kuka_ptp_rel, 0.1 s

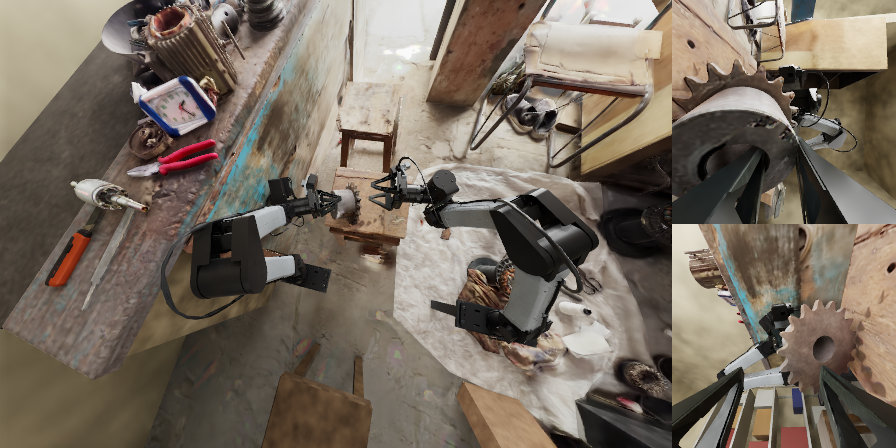R joints 38 130 62 71 -59 97, 300 110 133, -13 99 3, -9 2 -100, 81. L joints 19 81 21 4 81 -32, 253 222 122, 40 -91 -12, 2 -13 99, 33. Camera 19 104 683, 26 17 -95, 23 -97 -11

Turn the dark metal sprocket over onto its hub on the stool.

R: PTP_REL {A1 0.32, A2 1.32, A3 0.86, A4 1.75, A5 0.12, A6 1.36}
R: GRIP(80.1)
L: PTP_REL {A1 0.47, A2 0.47, A3 -0.10, A4 -0.12, A5 0.63, A6 0.93}
L: GRIP(0.0)
